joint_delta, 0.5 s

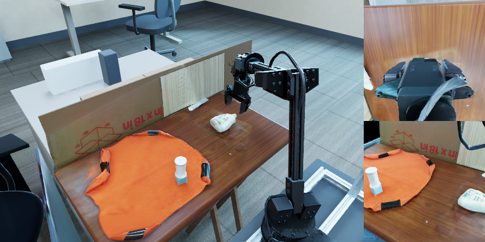R joints -31 27 -8 3 71 59, 330 -211 56, 3 -1 -100, -100 3 -3, 55. Camera -97 369 521, 62 -51 -60, -64 -77 -1

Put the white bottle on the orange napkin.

R503533528503452499501
